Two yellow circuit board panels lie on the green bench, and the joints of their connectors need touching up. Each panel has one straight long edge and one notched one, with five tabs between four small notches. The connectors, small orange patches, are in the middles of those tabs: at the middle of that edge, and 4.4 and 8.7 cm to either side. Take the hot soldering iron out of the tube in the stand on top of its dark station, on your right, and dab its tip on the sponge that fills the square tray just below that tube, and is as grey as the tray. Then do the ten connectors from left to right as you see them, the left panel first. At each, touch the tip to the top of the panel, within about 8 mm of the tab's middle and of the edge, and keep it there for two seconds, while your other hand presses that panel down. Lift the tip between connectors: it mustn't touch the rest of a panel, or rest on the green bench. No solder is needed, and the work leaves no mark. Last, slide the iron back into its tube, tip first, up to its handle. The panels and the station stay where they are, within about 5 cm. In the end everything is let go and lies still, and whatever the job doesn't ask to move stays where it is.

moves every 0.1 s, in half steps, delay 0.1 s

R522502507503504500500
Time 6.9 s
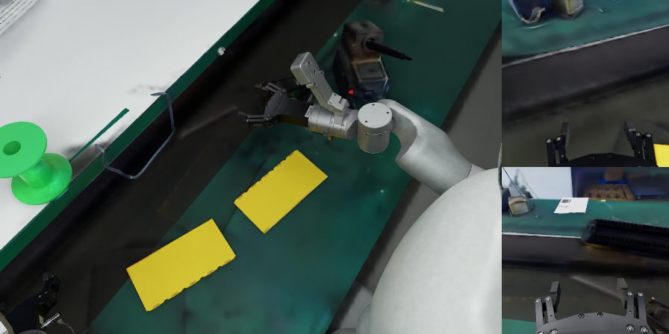C560 R498666386412523543543499590071e622662313 L402674290451560564578497563071e502659216

R542506513506506500500
R561512520508508500500
R570514520508510500500
R573516520507510499500e557468485
R573516520507510499500e554466488
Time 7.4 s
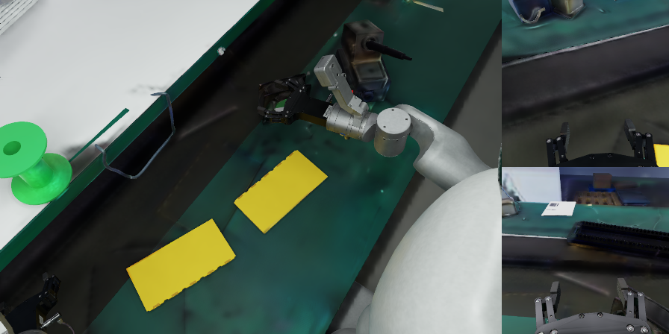C560 R508667390415519548548494587071e629659309 L402674290451560564578497563071e502659216

R573516520510508499500
R573516520508510500500
R573518520507510499500
R573518520506510500500
R573518520506512500500
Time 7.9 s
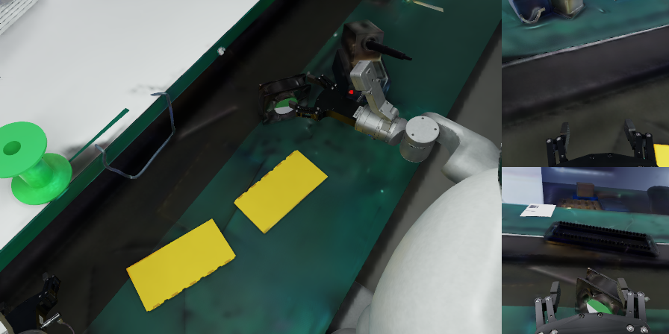C560 R526669395419513557556488582071e640651304 L402674290451560564578497563071e502659216

R573518520507512499500e532468487
R574516519507512499500e531468493
R573516517507510499500
R574516519508510500500
R574516519508512500500
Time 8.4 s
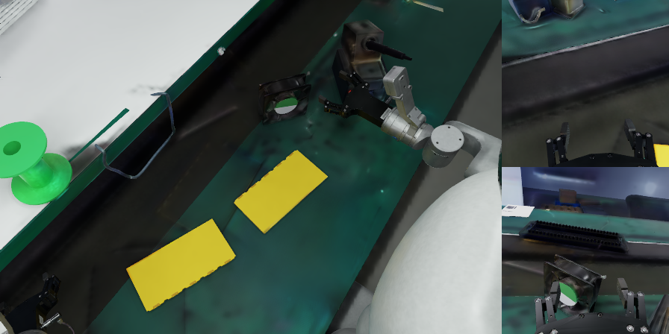C560 R546671401425506566564482574071e647644300 L402674290451560564578497563071e502659216

R573516517508512500500
R574514516510514502500e514480492
R577514516511514500500e516480496
R567514511510512499500
R545510508504508499500
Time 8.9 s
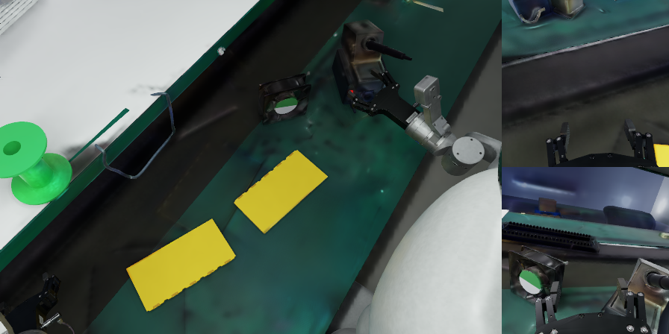C560 R564673406433498574572476565071e649640297 L402674290451560564578497563071e502659216

R537510504503508500500
R538506506506508500500
R538508506506508500500e511490506
R531506504504506502500e514490512
R520506501503502500500
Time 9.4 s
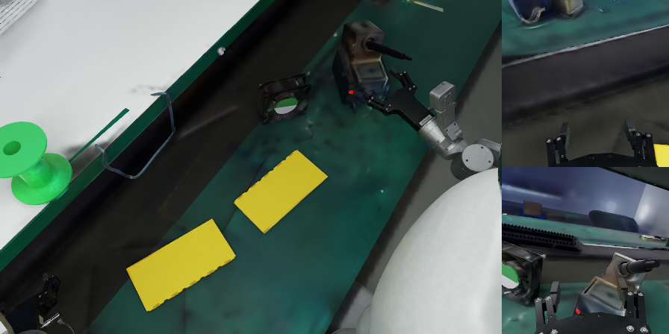C560 R574675407439493579577474558071e650639296 L402674290451560564578497563071e502659216

R518504502
R517504504501502499500
R515504502503504500500
R511502500
R511502503e508494509
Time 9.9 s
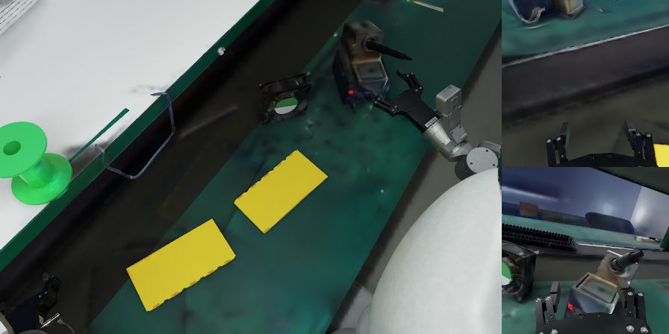C560 R577675408440492579578472556071e651638296 L402674290451560564578497563071e502659216

R513500505503502500500e511494512
R506502500
R501504499
hold
hold
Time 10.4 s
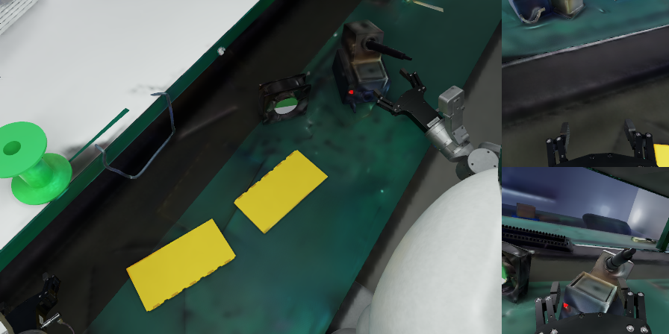C560 R579676408441490580579472555071e651638298 L402674290451560564578497563071e502659216

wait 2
R505502517503500500487
R508502533504500502487
R512500554508500503492
R514500569510500505500
R510498556508500503500
R498494554507500502500
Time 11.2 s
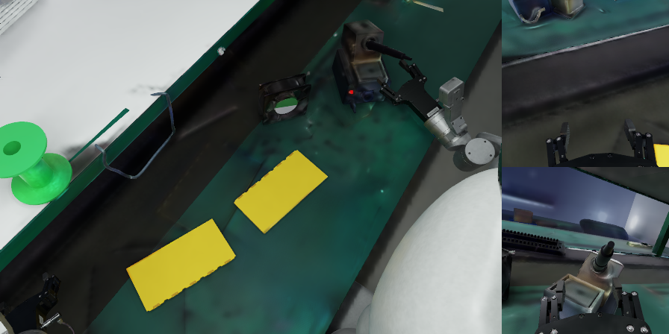C560 R583677419441485580580471553059e650642306 L402674290451560564578497563071e502659216

R489494556
R488490555504500502500
R493492531
R489492524
R483494523
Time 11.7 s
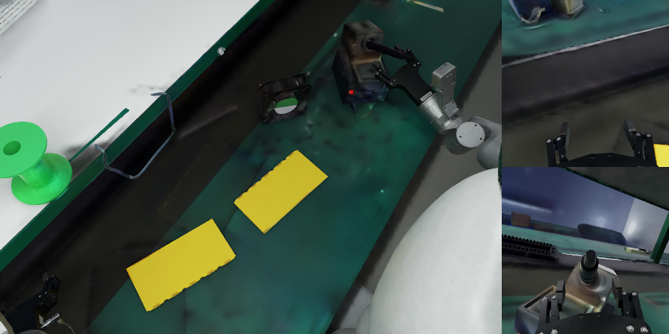C560 R581676429442483579580470552059e648646315 L402674290451560564578497563071e502659216

R481492523
R485494519
R489494515
R490496512
R490496512
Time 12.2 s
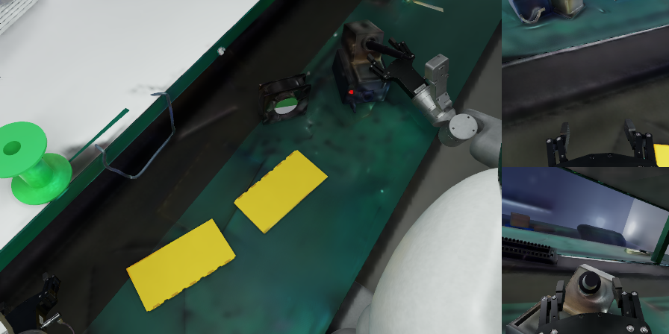C560 R578675434442482579580470552059e647647318 L402674290451560564578497563071e502659216

R491496511
R493498510
R493498510
R494498505
R497498503
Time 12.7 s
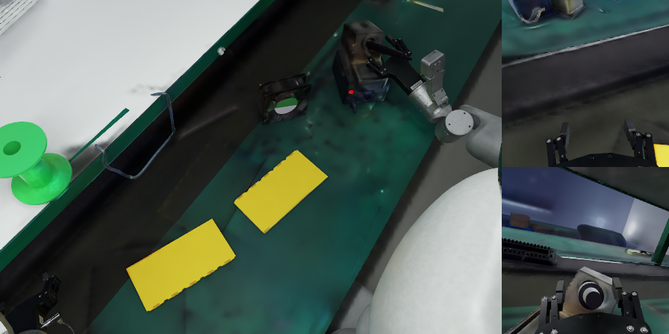C560 R576674436442482579580470552059e646648320 L402674290451560564578497563071e502659216

hold
hold
R499500501501500501460
R499500501501500501460
R497500500500500500460
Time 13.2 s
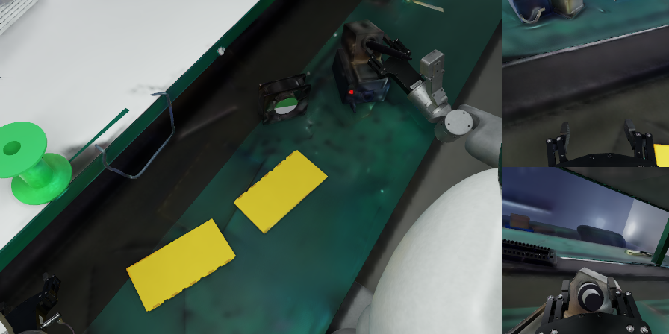C560 R576674436442482579580470552046e645648321 L402674290451560564578497563071e502659216

R499500499500500500473
R500500500500500500481
R500500500500500500481
R500500500500500500481
R503494494497500500490 L508504503500508500460
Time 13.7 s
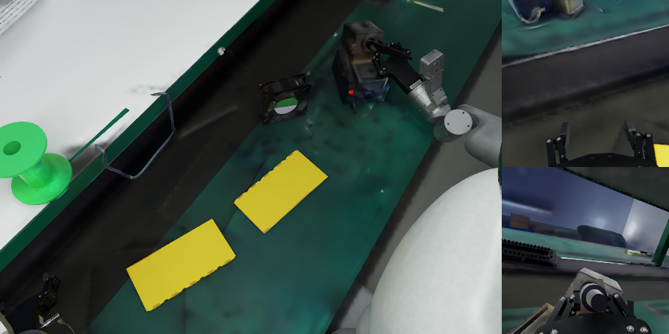C560 R576674436442482579580470552020e646648320 L402674290451560564578497563071e502659215

R505486487493500498490 L515510508500516500460
R512476478492500497490 L524522508499526501460
R514472471490498495490 L532526511499532501461
R517470463492500497490 L534530510497534500473
R520468457 L535528511500536500490
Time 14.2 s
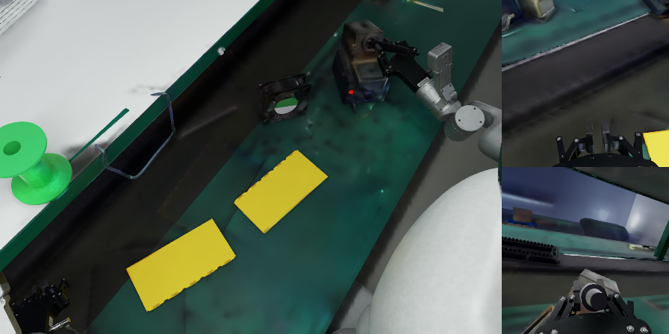C560 R578669432441488580579472554020e651642316 L409677293465559573590498545006e500656210

R525468456 L532526511500536500500
R525470456 L532526511499534501500
R522474453 L532524511499534501500
R519478453 L533526513499536501500
R511496450 L531524513499536501500
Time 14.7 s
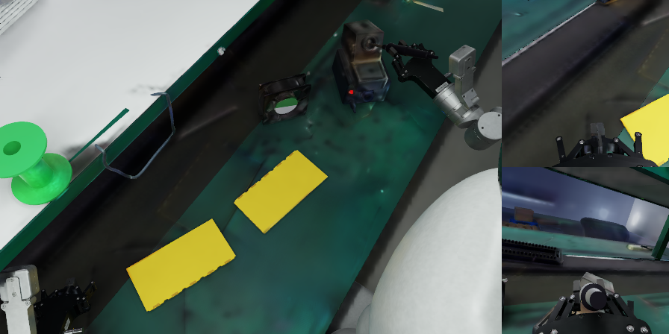C560 R582661420441489580579472554020e656634305 L418684297491559581599498512000e494651207

R504512448 L531524513500534500500e462470500
R499528452 L531524513500534500500e459466502
R499538460 L532530508497536503500
R501540477 L533528513499536501500
R500534492 L535530517500534500500
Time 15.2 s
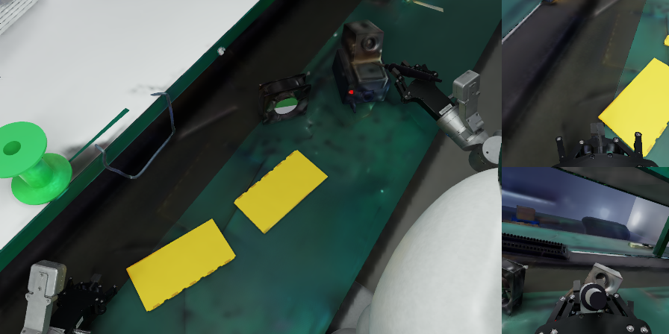C560 R582665409441489580579471555020e655632297 L427690300515559580598499482000e485646209

R501524499 L537538520501534501500e466474540
R500516500 L537542520500532500500e462468538
R500508500 L521530508496520501500
R500506500 L517524509499512501500
R500506500 L518528508500512500500
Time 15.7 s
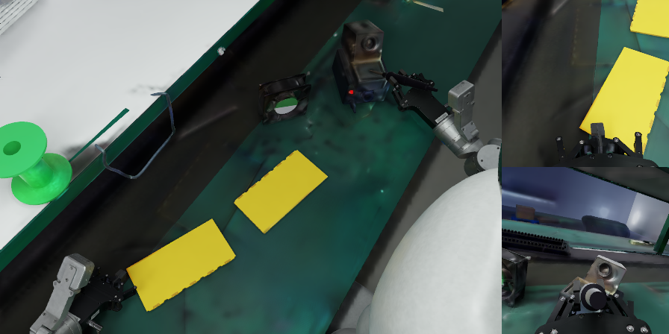C560 R582671408441489580579472554020e653634297 L436699304536559572589500455000e478640218

R500506500 L518530508500510500500e489488521
R500504500e505496509 L511522506499506501500
Re507494507 L511520503499506501500
L508514506
L508512506500504500500
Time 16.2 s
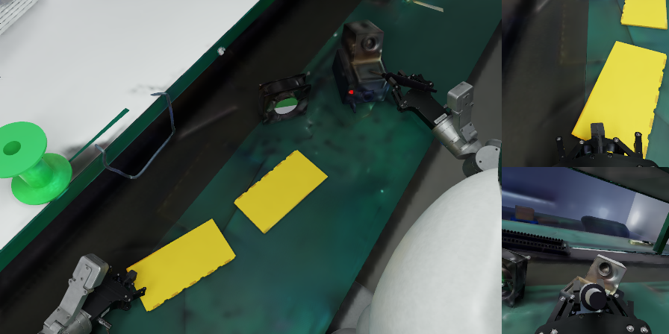C560 R582671408442489580579472554020e654634297 L439705305541559570586501449000e476639223

L507512505e491488511
L506508503e488486505
L503512494497504500500
L504512499
L504506504
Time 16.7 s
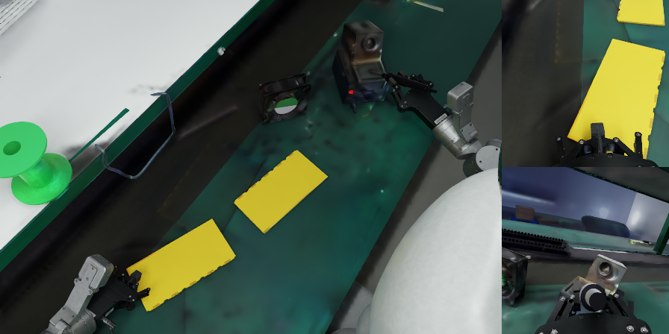C560 R582672408441489580579472554020e654634297 L441708305543559569585500447000e475638225

hold
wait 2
R500486500 L497504503
R500470500 L494508505
R493456487496492501490 L494508508
R484452474494486503490 L494510508
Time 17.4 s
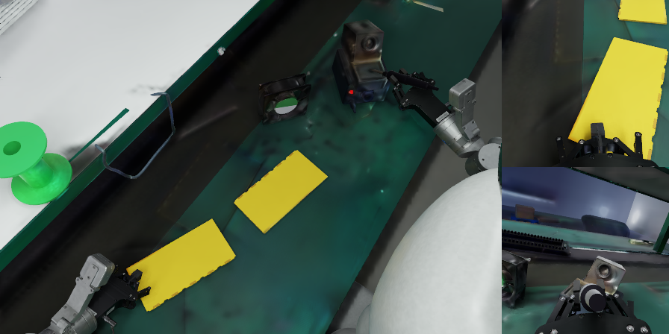C560 R582669408441490580579473555020e655631297 L441710306543559569585500447000e475637229

R472468455489476502490 L493512507
R464484443483470505490 L494512505
R459492437483468505490 L496512504
R456494437484468506490 L497514503
R453496440484468506490 L499512501
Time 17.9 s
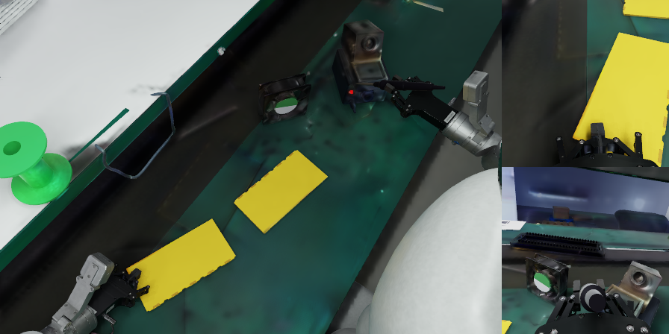C560 R575663397426496567567484572020e662619300 L439712308543559569585500447000e474635237

R452500441484470504490e509482516 L500508500
R469498463493482501490e500498497 L500504500
R470498470496484501490 L500506500
R454500458493478501490 L500508497
R460498466494480503490 L500508497
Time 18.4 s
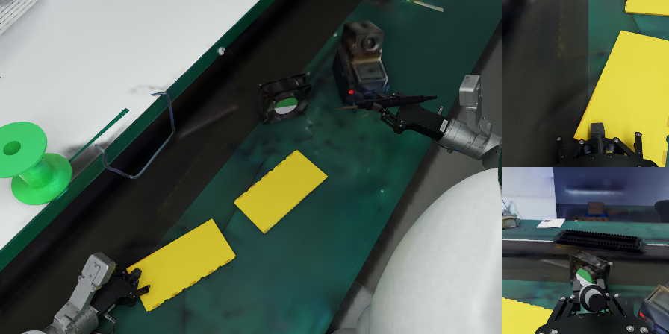C560 R564664383412501548548495588020e665615304 L439714308542559569585501447000e474634242

R459500467496482501490e497516506 L500506497
R449506460496478498490e494524505 L500506497
R455500468499484501490 L502506496
R453500470500484500490 L502506496
R444504459499480499490 L502506496
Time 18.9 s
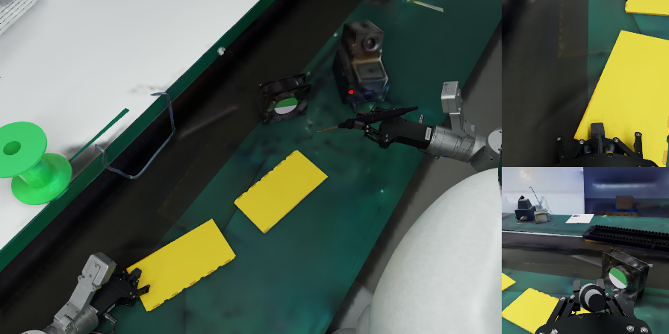C560 R554666374406504534534499594020e665617308 L439714308542559569585501447000e474634242

R448502464500480500490 L502506496
R446502465501480499490 L502506496
R442506461501480499490 L502506496
R446502465500482500490 L502506496
R445502466501482499490 L502506496
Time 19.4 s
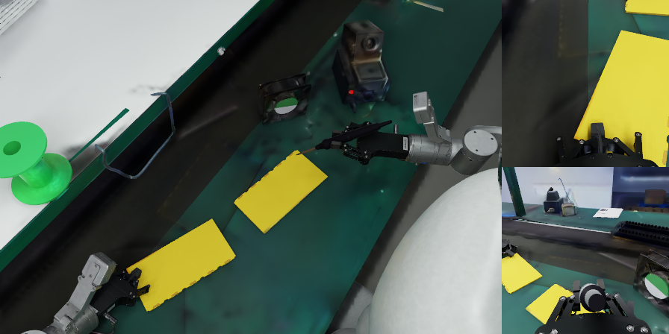C560 R540670364402508516516500599020e663623316 L439714308542559569585501447000e474634242

R441504462501480499490 L502506496
R443500465501480501490 L502506496
R445502464501482499490 L502506496
R441504462503482497490e475538526 L502506496
R442498464501484499490 L502506496
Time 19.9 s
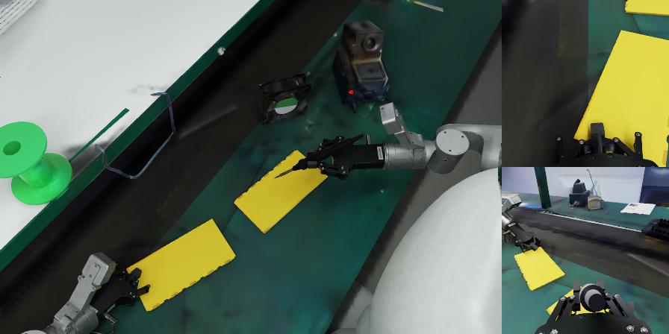C560 R527674353401512500500500600020e659631324 L439714308542559569585501447000e474634242

R441496465501484499490 L502506496
R438496459503484497490 L502506496
R439494461503486497490 L502506496
R439490461503486497490 L502506496
R440490458504486499490 L502506496
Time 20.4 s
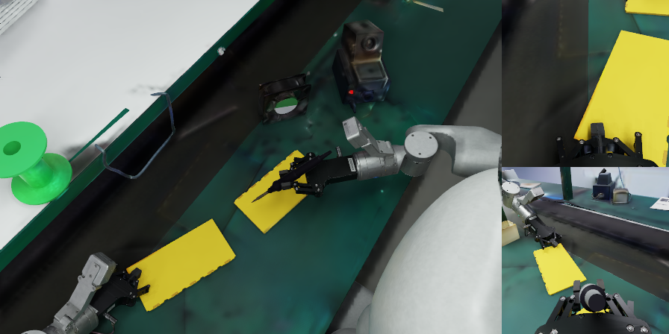C560 R513676343402517486486500599020e652640330 L439714308542559569585501447000e474634242

R437490458504488499490 L502506496
R437490458503490497490 L502506496
R437486458503490497490 L502506496
R438486456503490497490 L502506496
R437486458503490497490 L502506496
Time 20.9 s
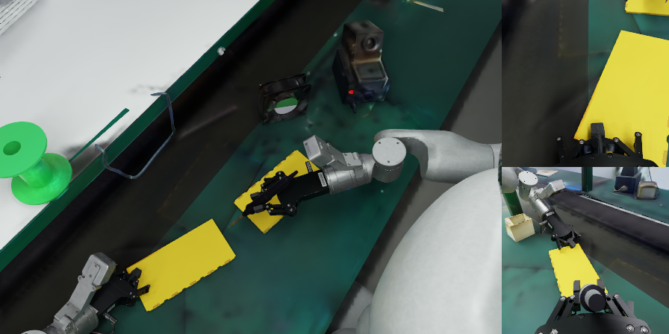C560 R501677332405523477476500597020e642648334 L439714308542559569585501447000e474634242

R437486458503490497490 L502506496
R438486456503492497490 L502506496
R438486453503492497490 L502506496
R437486455503490497490 L502506496
R435484456503490497490 L502506496
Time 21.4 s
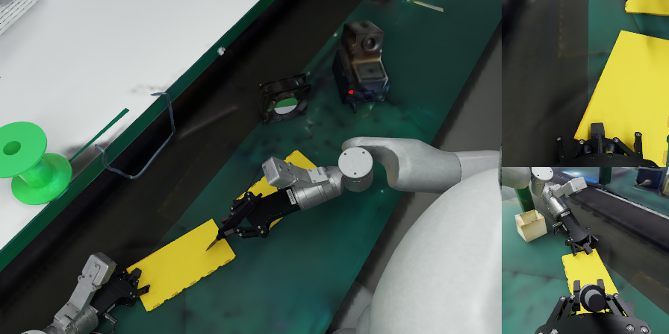C560 R485678318410530469467499594020e626658336 L439714308542559569585501447000e474634242

R459484476 L502506496
R460484471500494500490 L502506496
R451494461502492496490 L502506496
R440488452503490497490 L502506496
R459486473503494500490 L502506496
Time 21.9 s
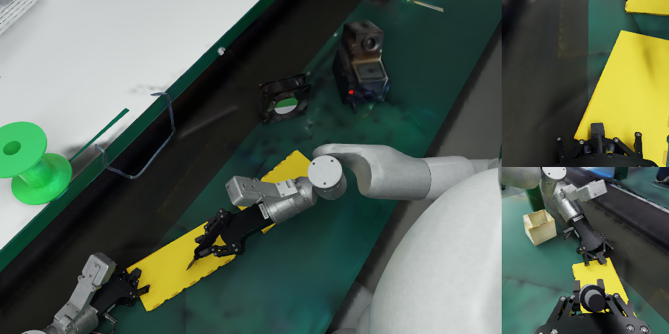C560 R474678309414536463461500592020e612663336 L439714308542559569585501447000e474634242

R459486473501494499490 L502506496
R452496463502492496490 L502506496
R447490457501492499490 L502506496
R459490470501494499490 L502506496
R470500479 L502506496
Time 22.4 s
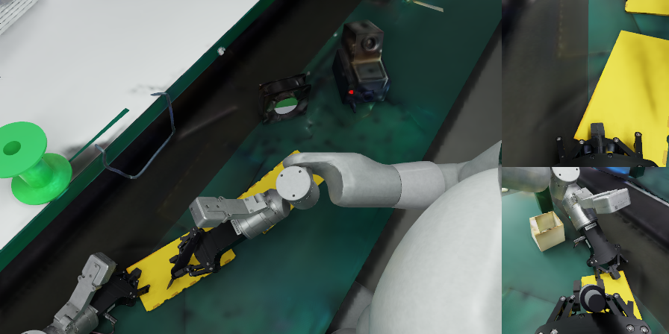C560 R465679300418539459455500590020e598665336 L439714308542559569585501447000e474634242

R478508485 L502506496
R482512486500498500490 L502506496
R485508489 L502506496
R486502491 L502506496
R489502494 L502506496
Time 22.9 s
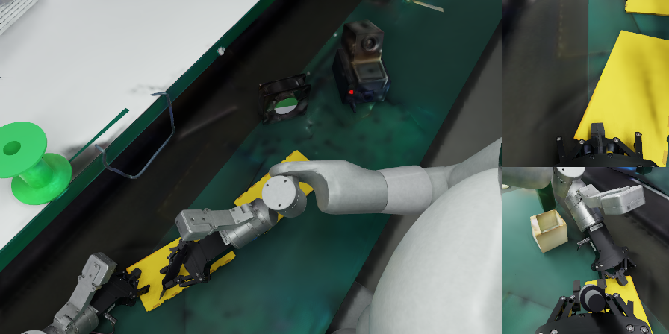C560 R460682296419541457453501589020e593665334 L439714308542559569585501447000e474634242

R492504497 L502506496
R493506498 L502506496
R494506497e495498510 L502506496
R496504498e495498510 L502506496
R497500503 L502506496
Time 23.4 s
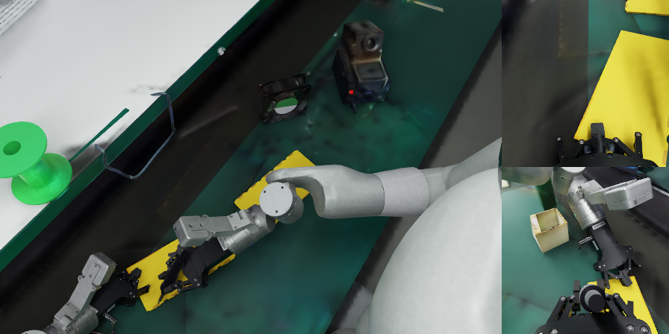C560 R459686295419540457453501588020e592665334 L439714308542559569585501447000e474634242

R496496504 L502506496
R496494501 L502506496
R496494501 L502506496
R496492501 L502506496
R497492503 L502506496
R497494503 L502506496
R499496501 L502506496
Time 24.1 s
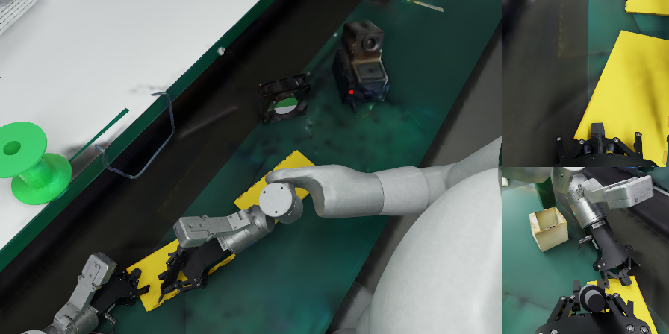C560 R459686295419540457453501588020e592665335 L439714308542559569585501447000e474634242

L502506496
L502506496
L502506496
L502506496
R493502498 L502506496499500499500
R489504497 L502506496
R490504495 L502504496
R497506494 L502504496
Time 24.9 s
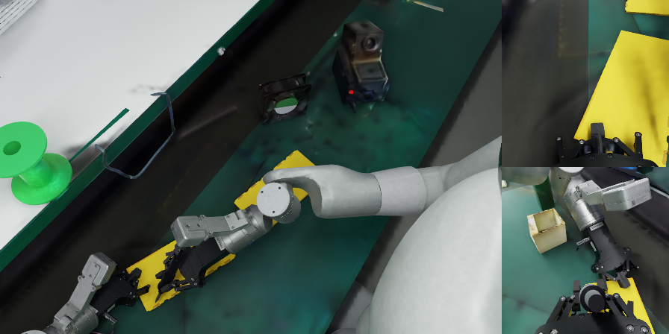C560 R458686295419540457454500589020e591665335 L439714308542559569585501447000e474634242

R500510497 L502506496
R500508497 L502506496
R502506496e497498508 L502504496
R502502496e497498508 L502504496
L502504496
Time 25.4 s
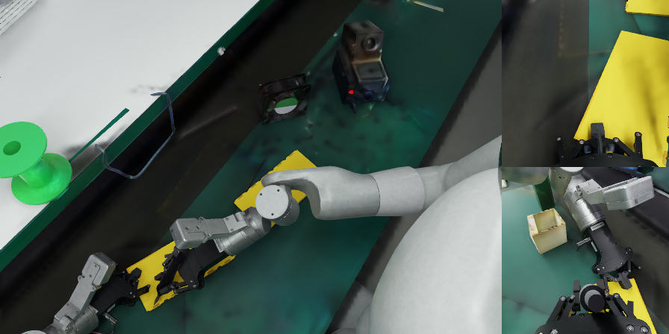C560 R457687294419540457454501589020e590665335 L439714308542559569585501448000e474634242

L502504496
L502504496
L502504496
L502504496
R501504499 L502504496
R504506499 L502504496
R506510500 L502504496
R507514502 L502504496
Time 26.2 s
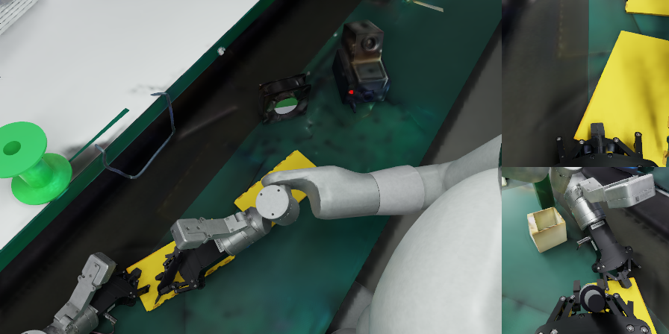C560 R457687295419540457453500588020e591664335 L439714308542559569585501447000e474634242

R508516503 L502504496
R507514502 L502504496
R506512500 L502504496
R504510502 L502504496
R504510502 L502504496
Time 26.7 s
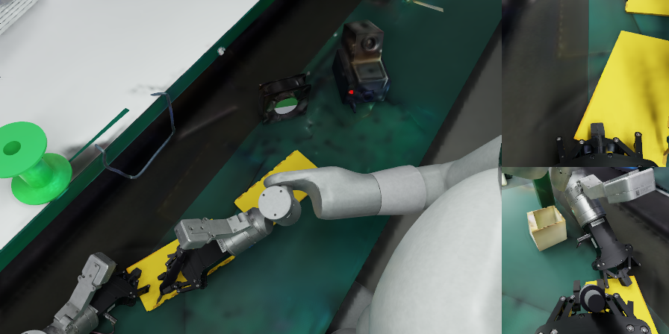C560 R458689295419539457453500588020e592665336 L439714308542559569585501447000e474634242

R503510500 L502504496
R503510500 L502504496
R503508500 L502504496
R503508500 L502504496
R503508500 L502504496
R503508500 L502504496
R503508500 L502504496
R503508500 L502504496
R503508500 L502504496
R503508500 L502504496
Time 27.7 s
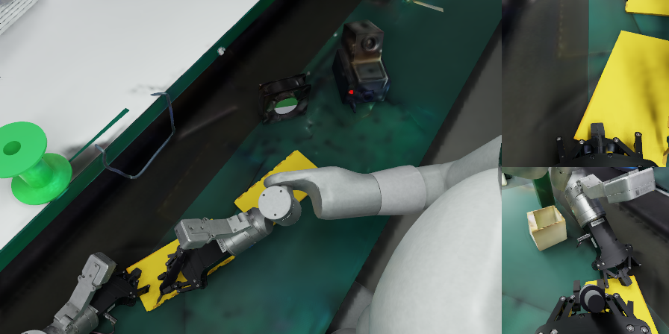C560 R458689295419539457453500588020e592665336 L439714308542559569585501447000e474634242

R503508500 L502504496
R503508500 L502504496
R503508500 L502504496
R503508500 L502504496
R503508500 L502504496
